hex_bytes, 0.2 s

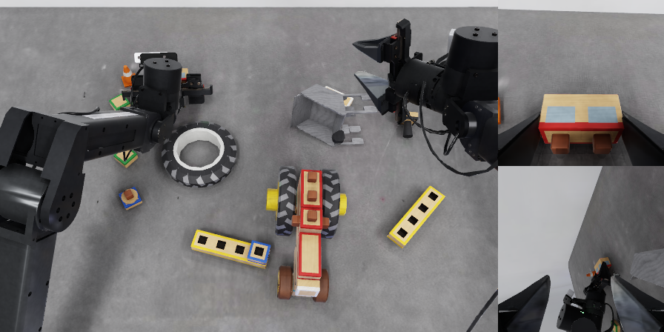R 179 508 497, -61 33 72, 22 94 -25, 51. L -152 691 619, -3 48 88, 100 -1 3, 63. Camera 716, 1 86 51, 100 -1 0

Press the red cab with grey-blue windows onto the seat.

80080080080080080068D8778097C57F68107EFBE1
